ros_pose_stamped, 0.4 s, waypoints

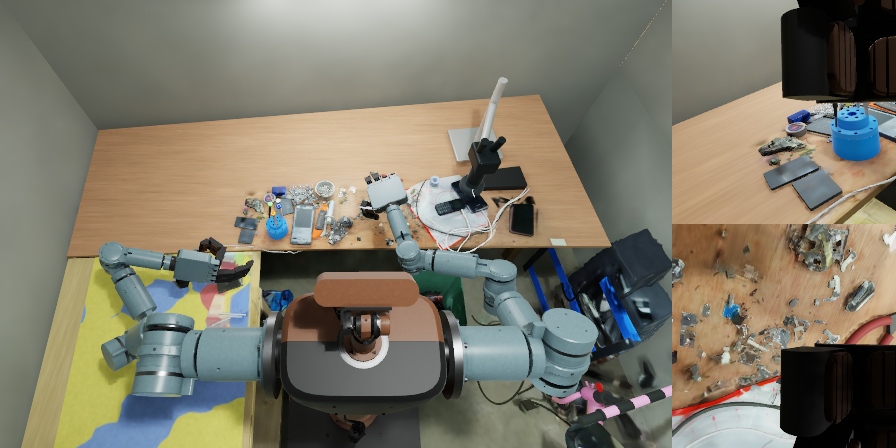R 548 -85 113, -1 -17 -98, -98 19 -2, 101, tips -76 -56 119, -105 -171 114, -81 -184 110, -14 -82 62, 5 -92 53. L 366 424 128, 94 4 -35, 3 -100 -1, 147, tips -81 47 121, -118 210 87, -92 222 82, -12 82 61, 8 92 53. Camera -181 35 1255, 50 1 -87, 0 -100 -2
right_pose: {position: {x: 0.5476, y: -0.0846, z: 0.1129}, orientation: {x: 0.634, y: -0.768, z: 0.062, w: 0.060}}
right_gripper: {position: 0.1013}
right_thumb: {thumb_x: -0.0758, thumb_y: -0.0564, thumb_z: 0.1189}
right_index: {index_x: -0.1048, index_y: -0.1713, index_z: 0.1144}
right_middle: {middle_x: -0.0808, middle_y: -0.1839, middle_z: 0.1103}
right_ring: {ring_x: -0.0142, ring_y: -0.0817, ring_z: 0.0616}
right_little: {little_x: 0.0054, little_y: -0.0919, little_z: 0.0528}
left_pose: {position: {x: 0.3657, y: 0.4239, z: 0.1276}, orientation: {x: -0.821, y: -0.010, z: -0.571, w: 0.015}}
left_gripper: {position: 0.1467}
left_thumb: {thumb_x: -0.0807, thumb_y: 0.0471, thumb_z: 0.1207}
left_index: {index_x: -0.1181, index_y: 0.2103, index_z: 0.0867}
left_middle: {middle_x: -0.0923, middle_y: 0.2223, middle_z: 0.0821}
left_ring: {ring_x: -0.0120, ring_y: 0.0821, ring_z: 0.0610}
left_little: {little_x: 0.0083, little_y: 0.0917, little_z: 0.0528}

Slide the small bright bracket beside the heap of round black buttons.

right_pose: {position: {x: 0.5614, y: -0.0880, z: 0.0911}, orientation: {x: 0.646, y: -0.756, z: 0.051, w: 0.096}}
right_gripper: {position: 0.0622}
right_thumb: {thumb_x: -0.0737, thumb_y: -0.0687, thumb_z: 0.1117}
right_index: {index_x: -0.0867, index_y: -0.1379, index_z: 0.1187}
right_middle: {middle_x: -0.0639, middle_y: -0.1504, middle_z: 0.1160}
